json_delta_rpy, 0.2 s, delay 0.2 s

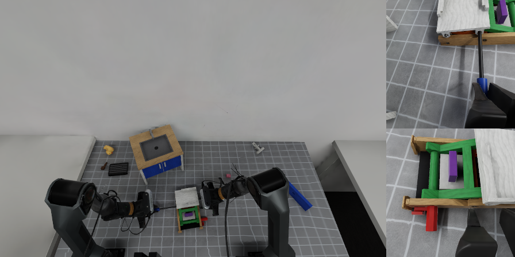R 241 -65 26, -4 62 -79, 99 15 7, 34. L 204 144 44, 23 -59 -78, -97 -16 -16, 13. Camera -78 -27 965, 63 1 -78, 1 -100 0

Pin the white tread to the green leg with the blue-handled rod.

{"right": {"grip": 0.34}, "left": {"position": {"x": 1.8, "y": -11.5, "z": 0.0}, "grip": 0.00}}
